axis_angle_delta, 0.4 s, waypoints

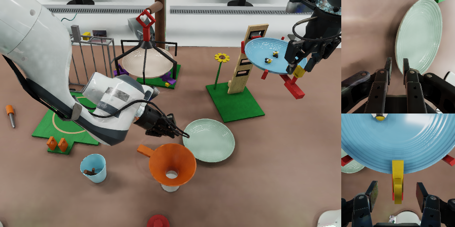R 366 -392 337, 0 -1 -100, 22 -98 1, 54. L 329 -38 68, 1 -70 -71, -1 -71 70, 17. Camera -134 6 728, 65 -4 -76, -2 -100 3

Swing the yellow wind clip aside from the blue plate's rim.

right position: -0.1 0.1 0.0; rotation: 0.92 -0.38 0.06 0.7; gripper: 1.4
left position: 0.0 0.0 0.0; rotation: 0.18 -0.46 -0.87 0.1; gripper: 1.6
